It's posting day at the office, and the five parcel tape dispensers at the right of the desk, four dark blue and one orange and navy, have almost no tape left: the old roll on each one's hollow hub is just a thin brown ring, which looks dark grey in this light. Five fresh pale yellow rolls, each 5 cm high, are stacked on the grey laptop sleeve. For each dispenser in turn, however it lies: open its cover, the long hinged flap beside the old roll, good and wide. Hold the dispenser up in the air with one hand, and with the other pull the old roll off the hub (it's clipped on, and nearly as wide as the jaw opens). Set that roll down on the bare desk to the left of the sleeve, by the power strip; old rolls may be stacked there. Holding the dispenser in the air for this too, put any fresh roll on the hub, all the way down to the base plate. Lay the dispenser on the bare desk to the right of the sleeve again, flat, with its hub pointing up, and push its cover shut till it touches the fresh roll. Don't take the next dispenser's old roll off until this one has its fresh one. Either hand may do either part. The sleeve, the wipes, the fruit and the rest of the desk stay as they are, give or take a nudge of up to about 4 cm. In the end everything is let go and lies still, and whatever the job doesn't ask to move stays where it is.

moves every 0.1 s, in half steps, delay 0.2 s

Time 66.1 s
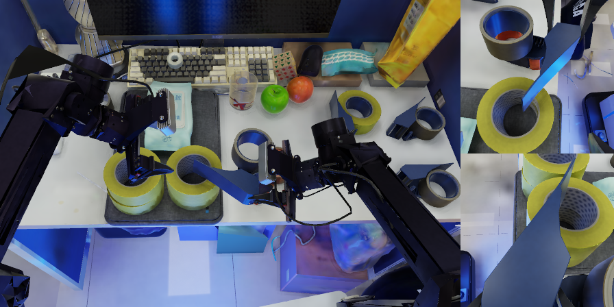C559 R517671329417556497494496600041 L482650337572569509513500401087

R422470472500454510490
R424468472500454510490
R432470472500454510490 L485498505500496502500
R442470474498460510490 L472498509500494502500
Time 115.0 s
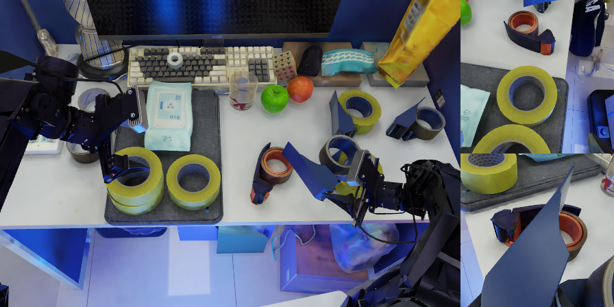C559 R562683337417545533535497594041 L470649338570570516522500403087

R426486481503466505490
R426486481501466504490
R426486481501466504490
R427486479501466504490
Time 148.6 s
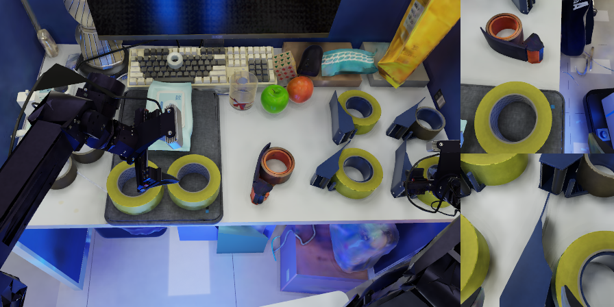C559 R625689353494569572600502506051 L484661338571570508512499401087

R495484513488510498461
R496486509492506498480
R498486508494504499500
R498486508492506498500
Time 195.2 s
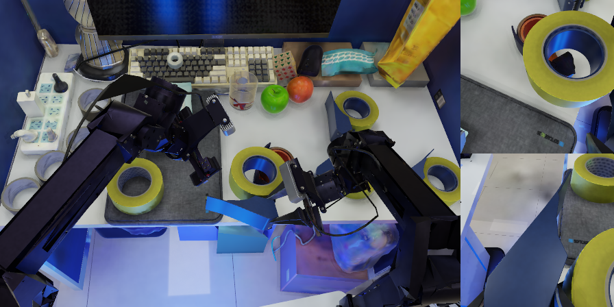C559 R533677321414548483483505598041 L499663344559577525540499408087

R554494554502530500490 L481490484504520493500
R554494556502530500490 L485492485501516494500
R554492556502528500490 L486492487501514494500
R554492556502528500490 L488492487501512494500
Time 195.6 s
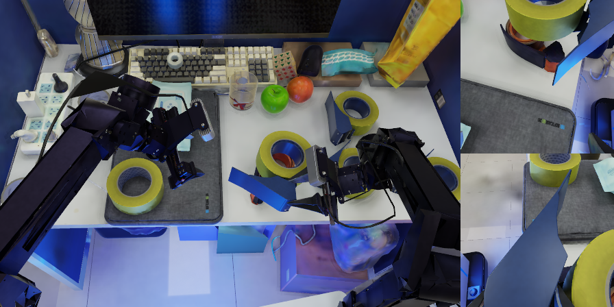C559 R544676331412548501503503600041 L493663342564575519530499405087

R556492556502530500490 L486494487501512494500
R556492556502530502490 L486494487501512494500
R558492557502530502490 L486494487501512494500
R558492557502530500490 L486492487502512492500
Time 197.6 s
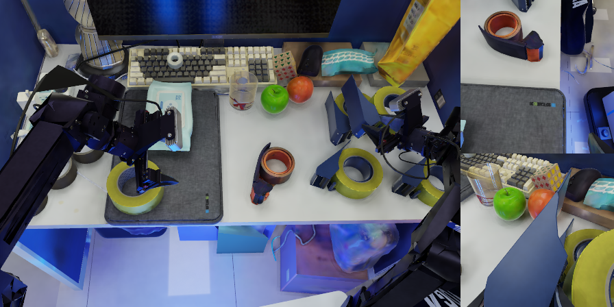C559 R596674378446543573582508556041 L484663338571570508511500401087

R594514562507546485490
R596514560507546485490
R596516558507548483490
R599516557509548484490
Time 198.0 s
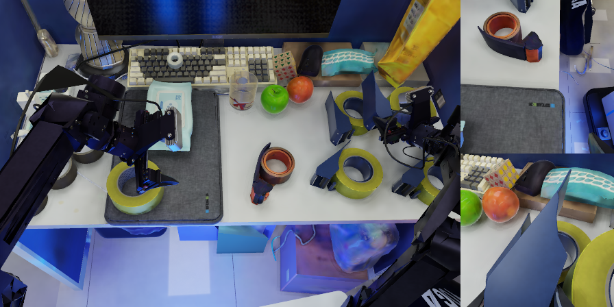C559 R607679386462544581592509538041 L484662338571570508511500401087

R599516555512550482490
R598518552512550482490
R594520548510552482490
R593520543510550482490
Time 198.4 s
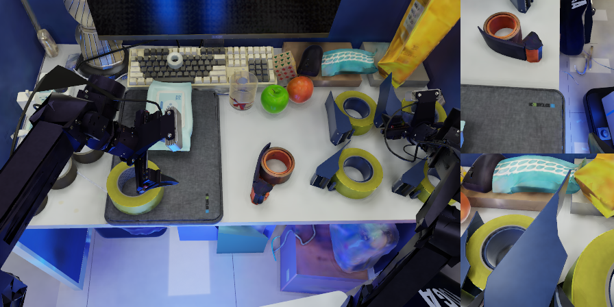C559 R618687393480546587598509518041 L484662338571570508511500401087

R583520535510540482490
R572520527508532481490
R559512520504522482490
R550508516502516482490
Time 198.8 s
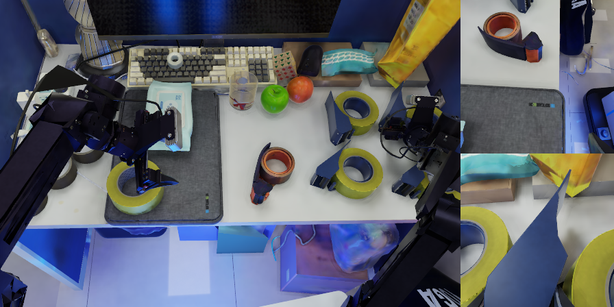C559 R625698397493549587600509502041 L484662338571570508511500401087

R543506511499514484490
R538514504496512487490
R537520499494514491490
R534524495491514494490
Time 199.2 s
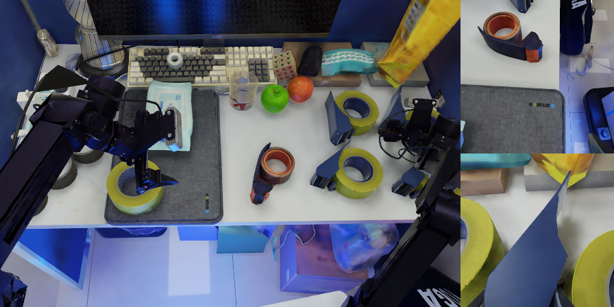C559 R626701398493550587600507504041 L484662338571570508511500401087

R536520495493516494490
R534516495493518494490
R533516497495518495514
R533516497493518494511
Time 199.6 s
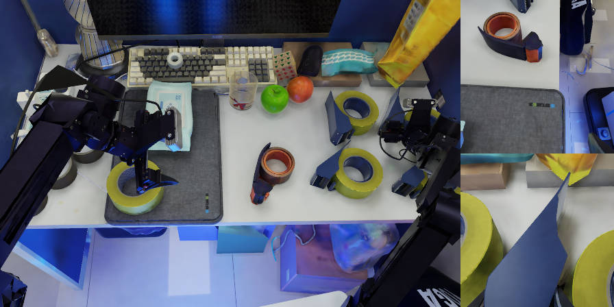C559 R626702398492551586600506506041 L484662338571570508511500401087

R533516497495518495510
R534516495495520493500
R531514496495518493500
R529512496495516493500
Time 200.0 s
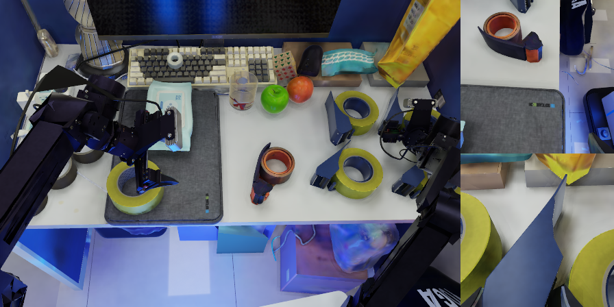C559 R626702398492551586600507505051 L484662338571570508511500401087

R525494489495512493500
R520474482497508495500
R515450478498506498500
R510432482
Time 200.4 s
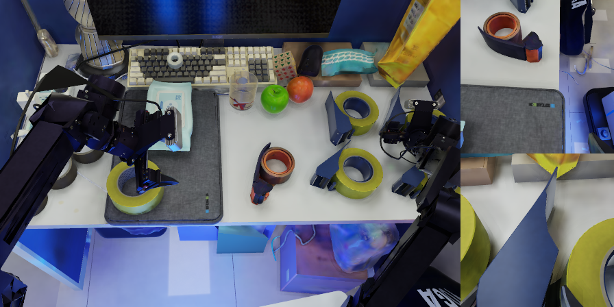C559 R629703397498553585600505499051 L484662338571570508511500401087

R501430496493504496500
R490444508482504498500
R486468507482504498500
R482484509480504500500
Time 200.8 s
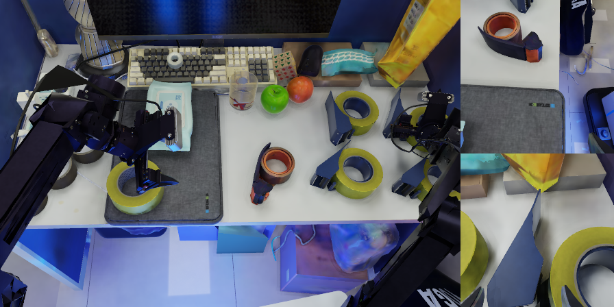C559 R632690396503556583600504494051 L484662338571570508511500401087

R483486513478504500500
R489486514478506500500
R489498506482504500500
R489504504481504502460
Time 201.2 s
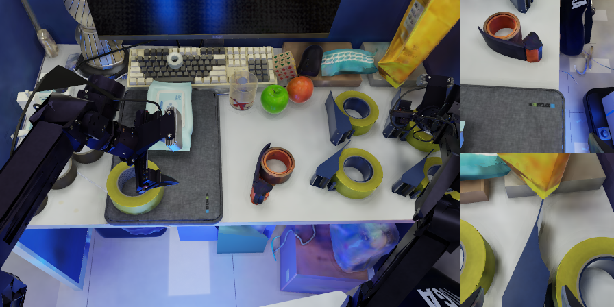C559 R629686399505565576600502492051 L484662338571570508511500401087

R491500506484504501460
R490498508484504501461
R491500504485504501480
R491500504487504502500
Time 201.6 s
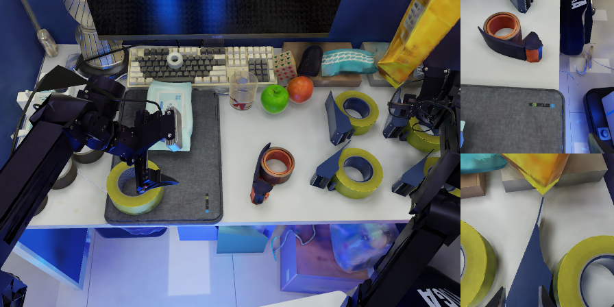C559 R629685401507572569599501489004 L484662338571570508511500401087

R489500504487502502500
R493500503492502500500
R494502499
R495502497
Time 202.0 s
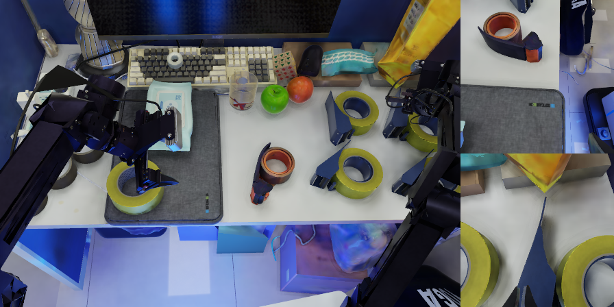C559 R628685402508576564599501487000 L484662338571570508511500401087

R496500499
R496498499
R496498499
hold
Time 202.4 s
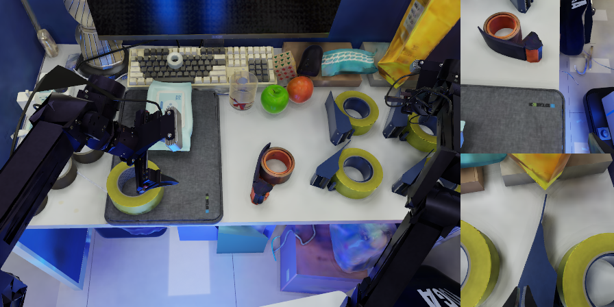C559 R627686402508577563599501487000 L484662338571570508511500401087

hold
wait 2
R495506524500498500500
R490514547502496500500
R488530559500496500500
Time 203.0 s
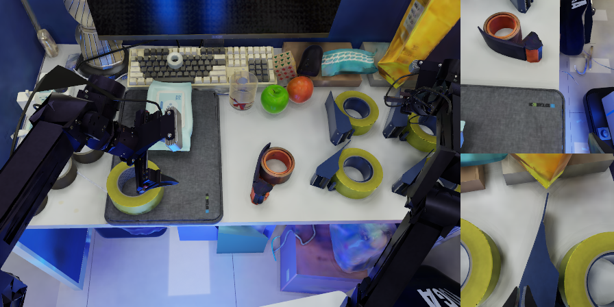C559 R627685403508577564599500487000 L484662338571570508511500401087

R485538562498494502500
R490540559498494500500
R490546557498492500500
R496558542498494502500
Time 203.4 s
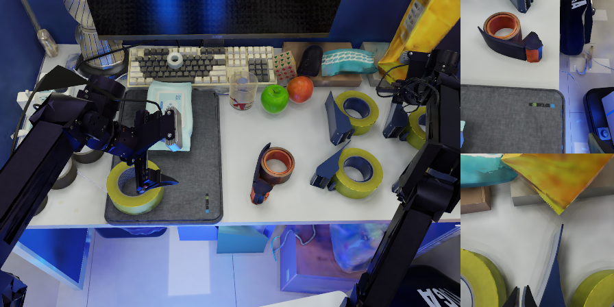C559 R624690416506576565600500491000 L484662338571570508511500401087

R494566531496494501500
R505564515498498502500
R513560505500502500500
R539534500502512498500
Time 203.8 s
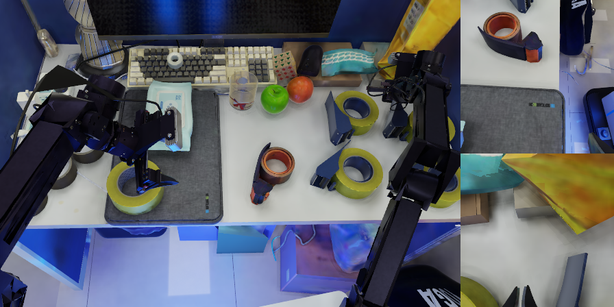C559 R624702422504578563600501493000 L484662338571570508511500401087

R560514498502520498500
R573504494502532498500
R575506491500538500500
R564508488498536502500
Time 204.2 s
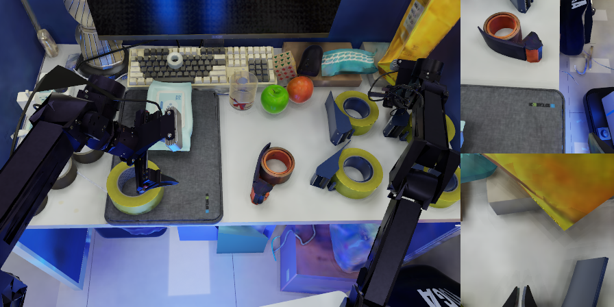C559 R632705422511576564599500483000 L484662338571570508511500401087

R552508486498532502500
R540508484498526502500
R536510483498522500500
R526480485502514498500
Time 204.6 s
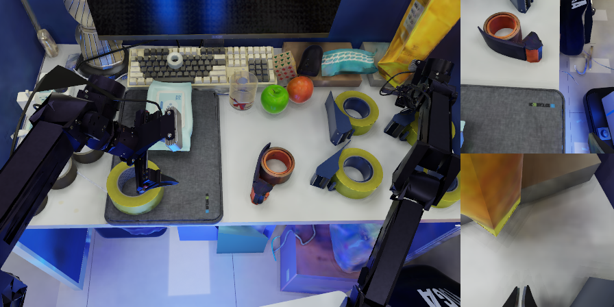C559 R641704421523576561593501464000 L484662338571570508511500401087

R521448486507510495500
R507430485507492493500
R487422491507474493500
R471440494505460497500
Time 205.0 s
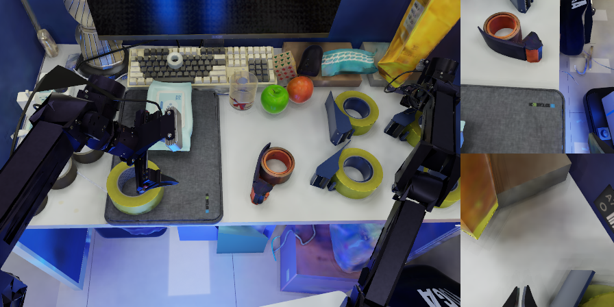C559 R644698418527575561591501459000 L484662338571570508511500401087

R462460488500454500500
R451474480498452500500
R442474476498452500500
R431474478498452498500
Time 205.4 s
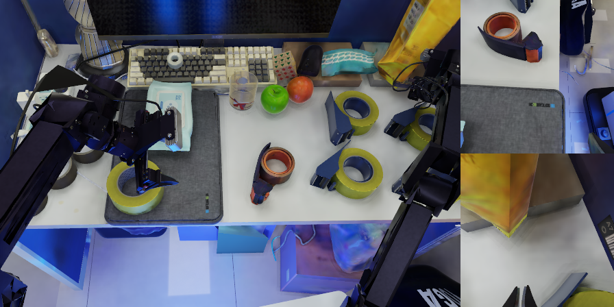C559 R638689416511574567599501483000 L484662338571570508511500401087

R423478476498454498500
R420486474498458500500
R420490474500460500500
R417492475500462500500
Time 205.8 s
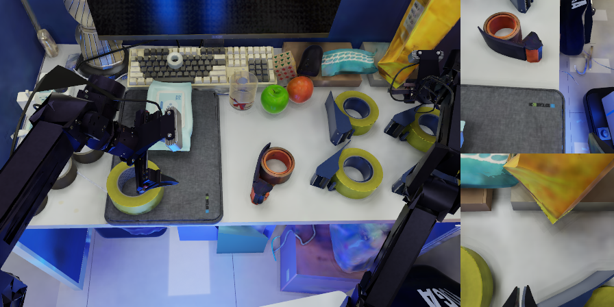C559 R626686411494575566600500509000 L484662338571570508511500401087

R419494476500462500500
R420496474500462500500
R424500472500462502500
R449498481500474502500
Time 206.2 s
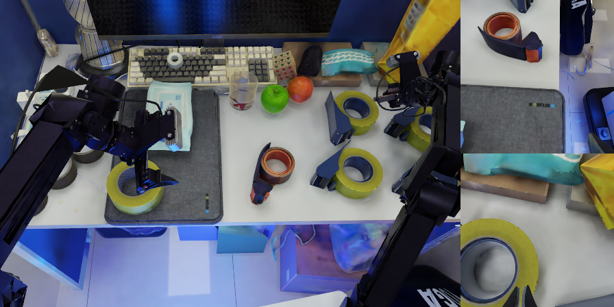C559 R611685407479575562595500531000 L484662338571570508511500401087

R455500483500474502500
R457500481500474500500
R453500480500472502500
R464498487500478502500
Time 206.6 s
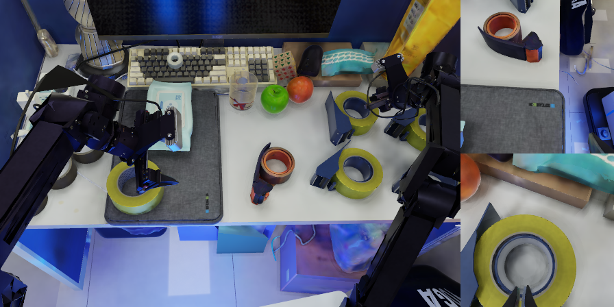C559 R603686403470576558589500545000 L484662338571570508511500401087

R468498487500478502500
R471498490500478502500
R475502491500478502500
R476508489499480504500
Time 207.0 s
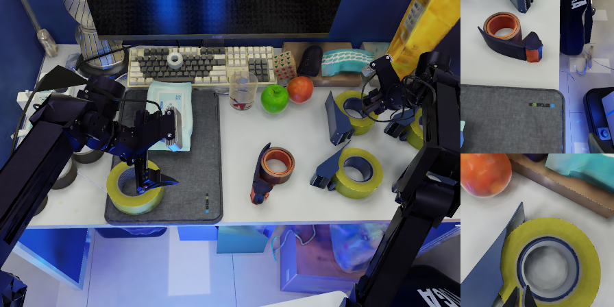C559 R598685402464577553583500556000 L484662338571570508511500401087

R478508489499482504500
R479506492499482504500
R477506491497480504500
R479506492497484504500
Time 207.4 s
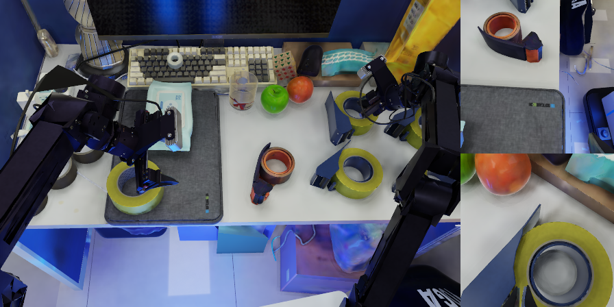C559 R595685400459577549577500564000 L484662338571570508511500401087

R485504493499490504500
R491502496499494504500
R492502498499496504500
R493504496499496506500
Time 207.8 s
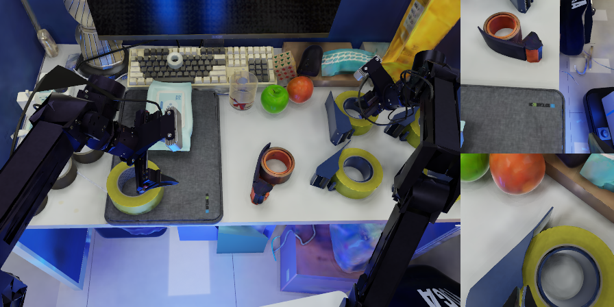C559 R593685400457578546573500569000 L484662338571570508511500401087

R493504496499498506500
R495504497
hold
hold
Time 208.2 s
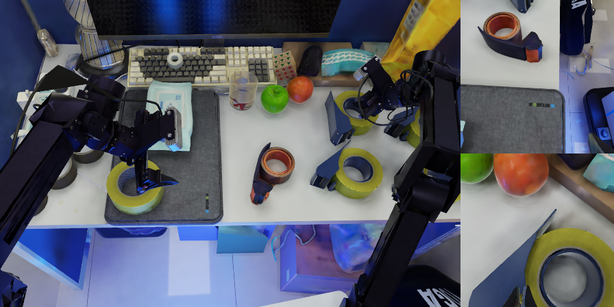C559 R593686399455577545572502569000 L484662338571570508511500401087

hold
hold
hold
R481506514
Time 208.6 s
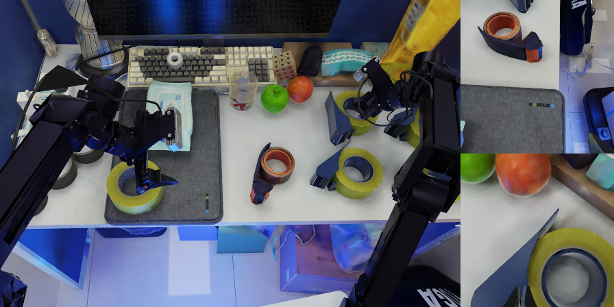C559 R593686399454577545572502569000 L484662338571570508511500401087

R460516529
R443526538
R441532539
R449538539
R456542536499502496500
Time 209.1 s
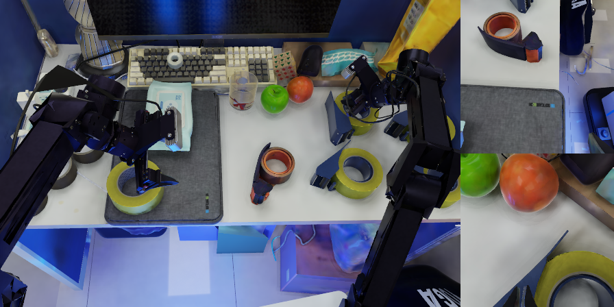C559 R582689405453576545570502571000 L484662338571570508511500401087

R465554530
R473560523
R496562518
R516560513
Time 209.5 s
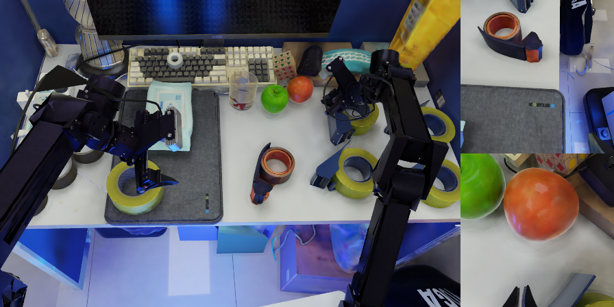C559 R574699410453576544570502571000 L484662338571570508511500401087

R531536517
R538516522
R532480513
R523452498495504495500
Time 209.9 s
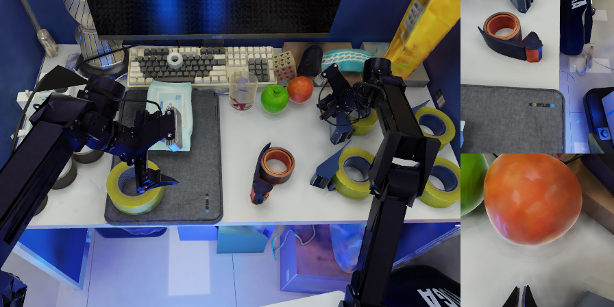C559 R576704414452575546570502571000 L484662338571570508511500401087

R500432478492502490500
R481428462488498487500
R468446445487498485500
R462464437489498485500
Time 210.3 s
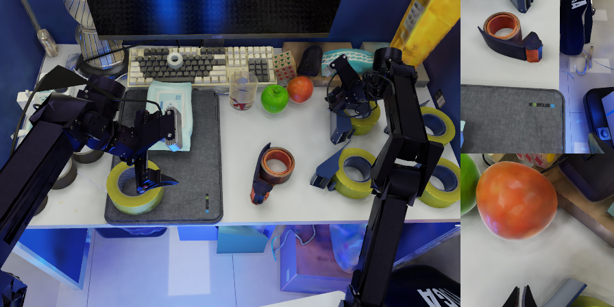C559 R578694411455579543572503570000 L484662338571570508511500401087

R462484433491500486500
R466490436493500486500
R467490440495500487500
R467490440494500489500
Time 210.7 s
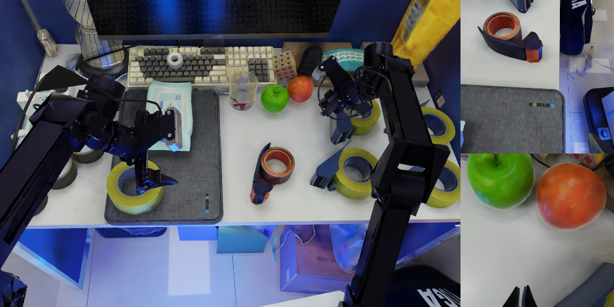C559 R569690398460584535569503572000 L484662338571570508511500401087

R468494438494502489500
R466496438496502489500
R465498440496502489500
R465498442496500489500
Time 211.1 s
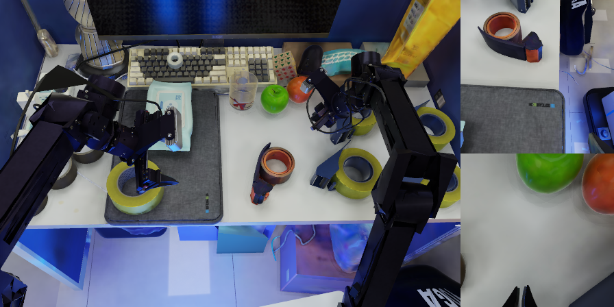C559 R563689385464588531569503572000 L484662338571570508511500401087

R467502440496502489500
R466502438496502491500
R468502438496502491500
R468502438496502491500
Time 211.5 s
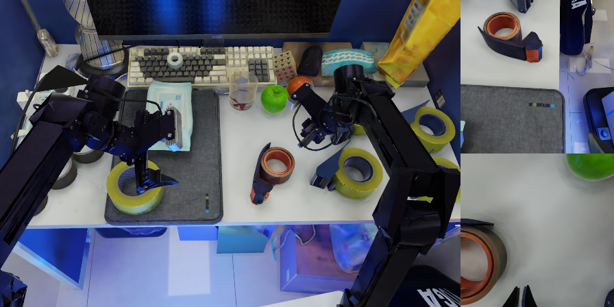C559 R555689373467590528568502573000 L484662338571570508511500401087

R468502438494502489500
R469504443496502489500
R483504464498502491500
R488502469497504493500
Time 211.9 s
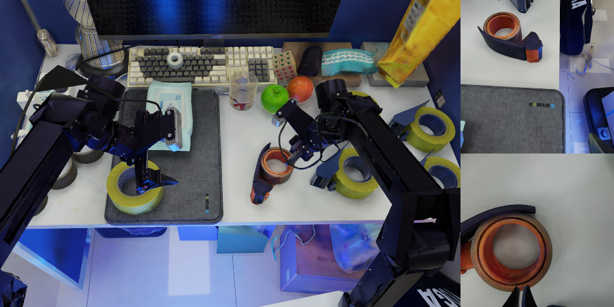C559 R547690361471592524567502574000 L484662338571570508511500401087

R488502469497504493500
R486502469498502491500
R489502473497502493500
R495502476497502493500
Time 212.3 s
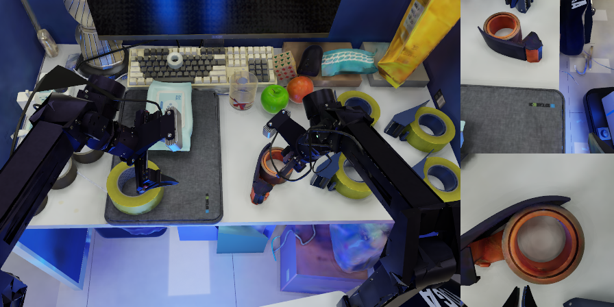C559 R543690355473593523567502574000 L484662338571570508511500401087

R496502481497502493500
R497502483497502493500
R499502485497502493500
R499502485499502494500
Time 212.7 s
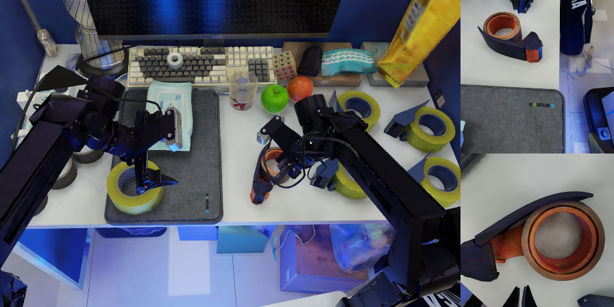C559 R541690351474594521567502574000 L484662338571570508511500401087

R499502485499502494500
R500500488499502494500
R503500495
R507502497
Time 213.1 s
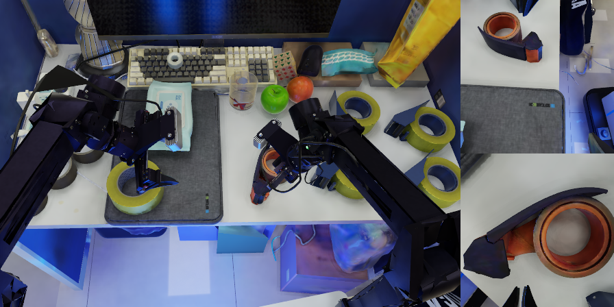C559 R540690349475595520567502574000 L484662338571570508511500401087

R506502499
R506502499
R506502499
R504502499
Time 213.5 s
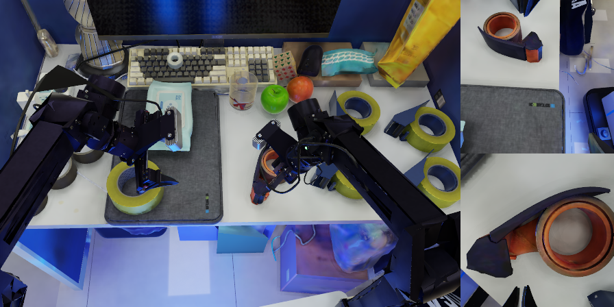C559 R540690348476595520567501574000 L484662338571570508511500401087

hold
hold
hold
hold
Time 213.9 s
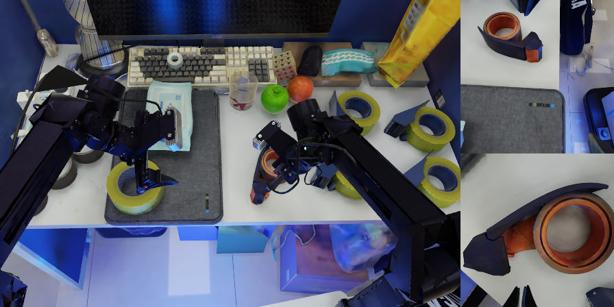C559 R540690348477595520568500574000 L484662338571570508511500401087

R485510513
R471520525
R461534533
R463538533502498500500
R474540525
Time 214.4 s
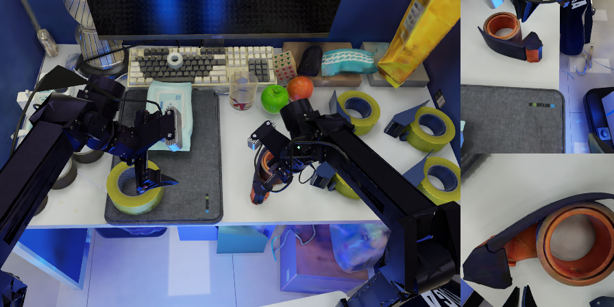C559 R536694351477596519567501574000 L484662338571570508511500401087

R487538516
R496540509
R496542507
R489528512502494502500
